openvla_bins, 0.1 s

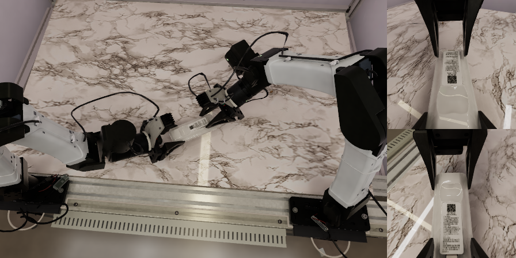R 37 -27 719, -71 56 42, -41 -82 40, 39. L -46 18 722, 84 -20 50, 42 82 -38, 51. Camera 716, 0 -41 -91

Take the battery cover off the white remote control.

128 128 128 127 128 128 96 128 128 128 128 128 128 28
